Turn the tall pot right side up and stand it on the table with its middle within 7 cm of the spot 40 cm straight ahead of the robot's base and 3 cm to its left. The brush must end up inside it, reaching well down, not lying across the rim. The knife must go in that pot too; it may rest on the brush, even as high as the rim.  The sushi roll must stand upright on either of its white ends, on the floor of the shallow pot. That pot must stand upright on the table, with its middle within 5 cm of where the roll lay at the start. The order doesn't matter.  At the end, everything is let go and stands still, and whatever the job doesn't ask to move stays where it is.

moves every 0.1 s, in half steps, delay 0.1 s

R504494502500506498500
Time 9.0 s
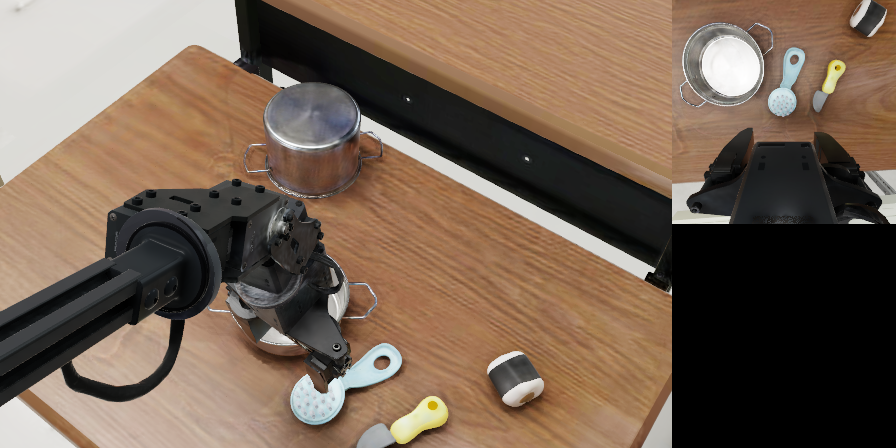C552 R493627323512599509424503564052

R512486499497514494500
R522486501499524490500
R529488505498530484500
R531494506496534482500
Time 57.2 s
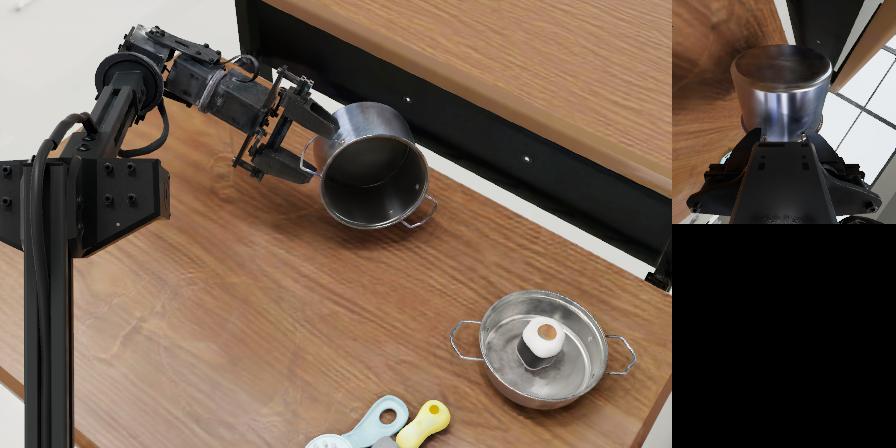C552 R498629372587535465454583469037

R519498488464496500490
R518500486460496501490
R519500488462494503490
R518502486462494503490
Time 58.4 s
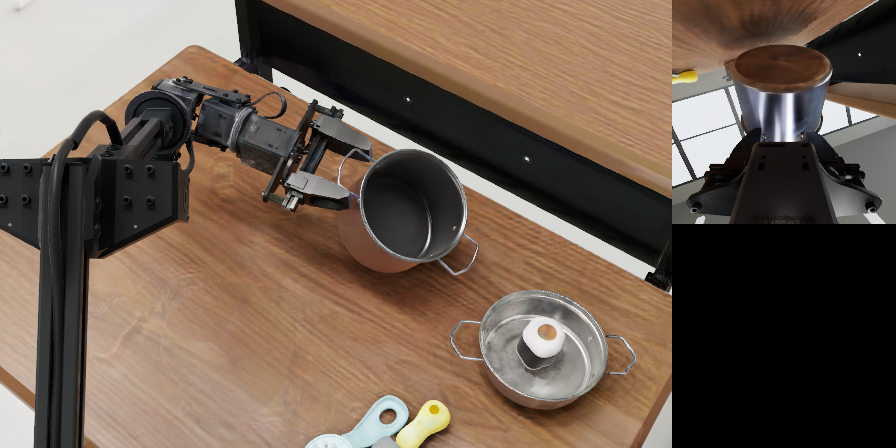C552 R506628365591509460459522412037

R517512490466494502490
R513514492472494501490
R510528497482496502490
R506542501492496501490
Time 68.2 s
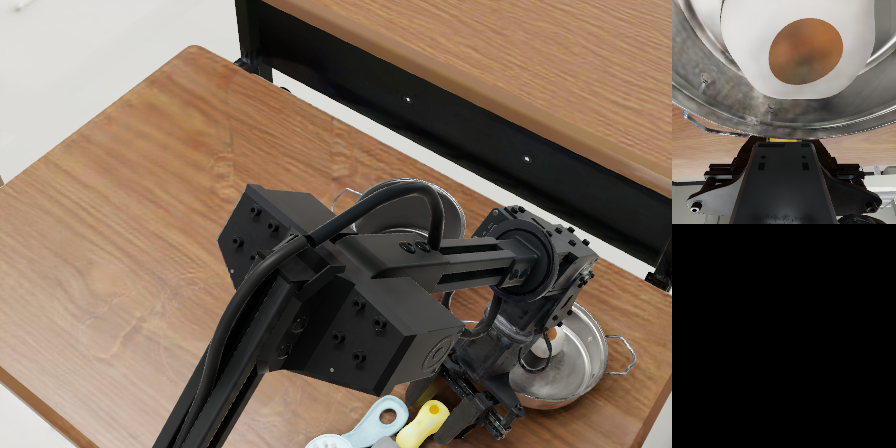C552 R518651322451581467443499582024

R498502502500498500488
R500502502500498500488
R498502502500496498488
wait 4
R504484500500502498490
R510466499
R508454497500502498490
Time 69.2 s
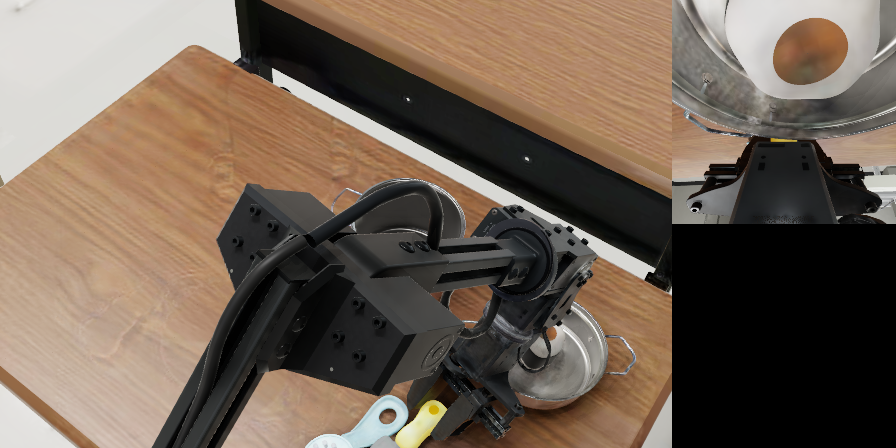C552 R518650322452581467443499582022

R508448497
R506464497
R508482497
R506488497
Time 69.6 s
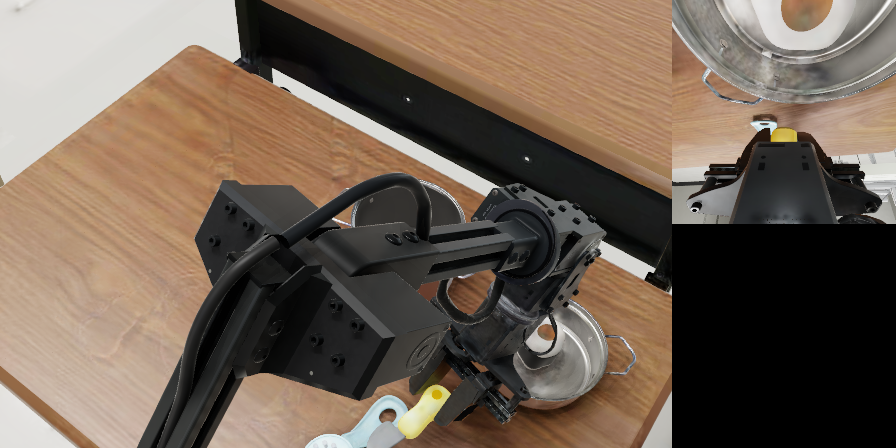C552 R518645322452581467442499582022

R505490495
R505490495
R505490495
R504492500
R502496500
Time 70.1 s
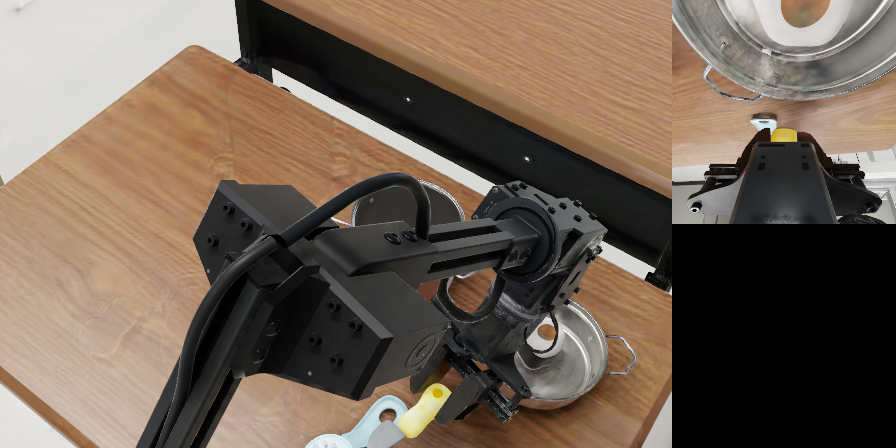C552 R518644322452581467442499581022

hold
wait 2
R499484508503500496490
R498470516507500491490
R498456532514500480490
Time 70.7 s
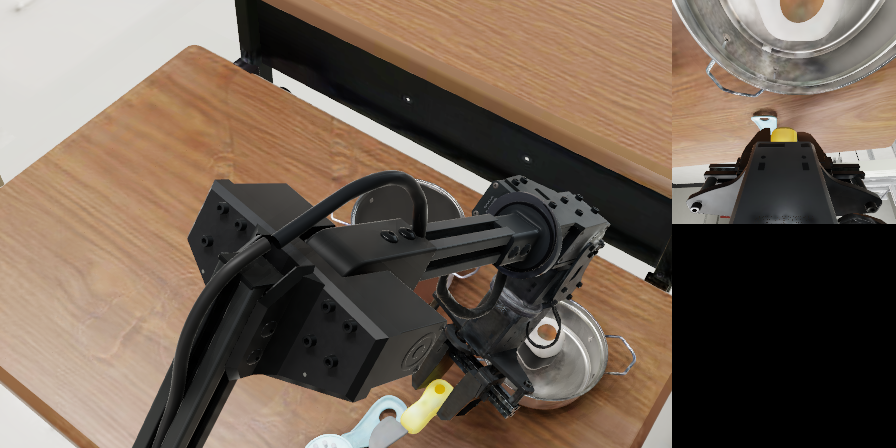C552 R519642323454583468443499582022

R496450547519498474490
R491448560525494471490
R492450565526494469490
R492452565526494467490
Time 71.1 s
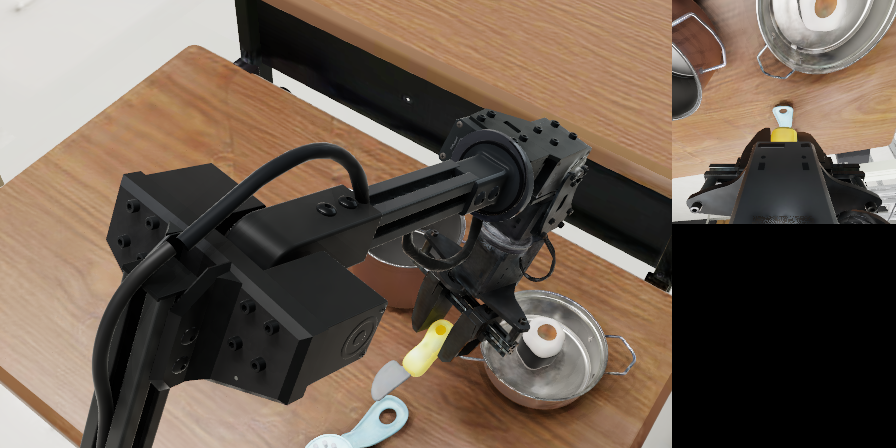C552 R519632331469592478442500582022

R492454567526494467490
R492460565526494467490
R492464565526494467490
R490472566524494469490
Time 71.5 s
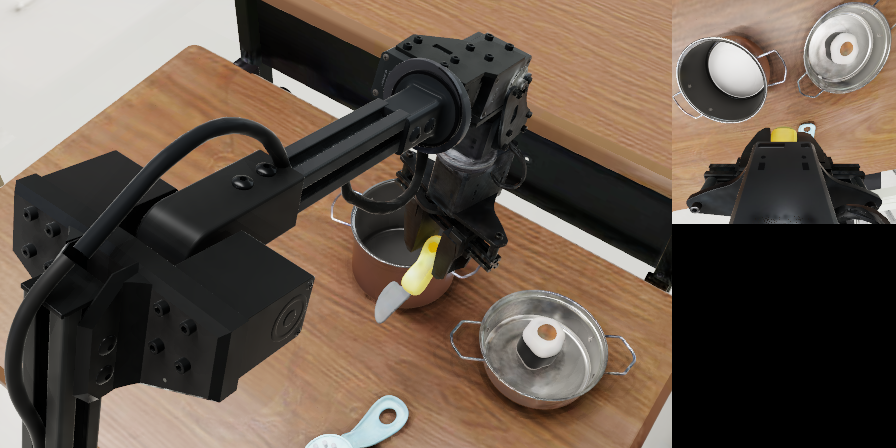C552 R518624341489599492441500581021

R490478566524494469490
R490492564524494469490
R489502562524494469490
R487520546517494478490
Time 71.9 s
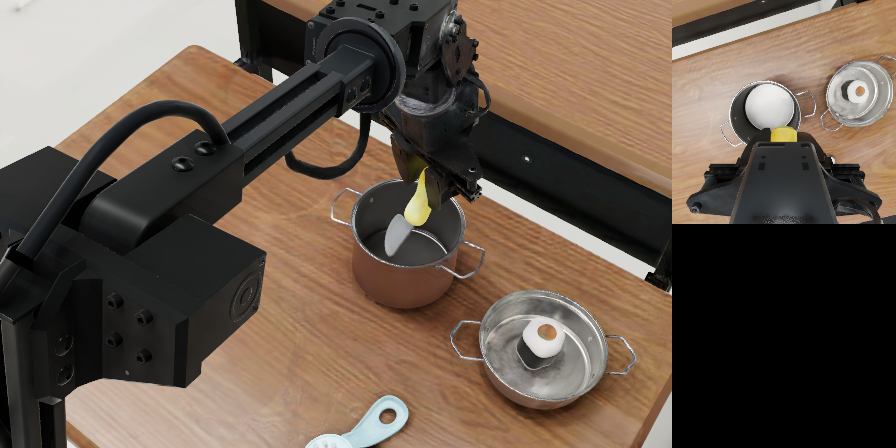C552 R518619356516598512440500580021

R487538530510494487490
R492556513505496493490
R492562503
R492558499
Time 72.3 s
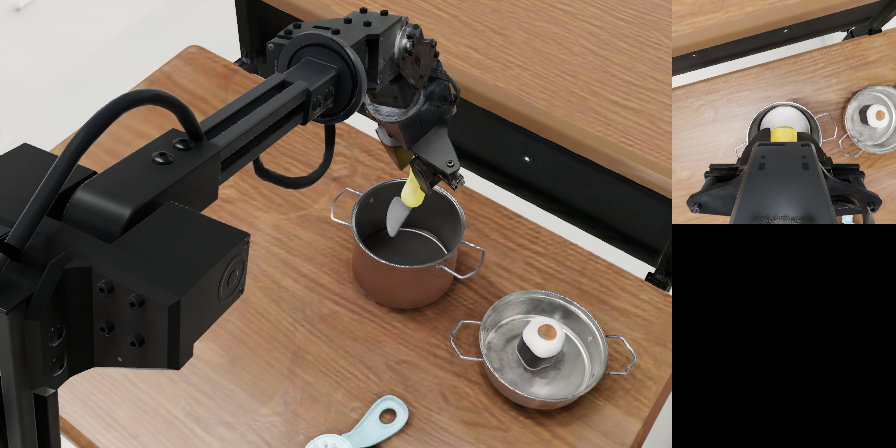C552 R517622361526594522438499579021

R494548499
R494542501
R494540501
R494534501
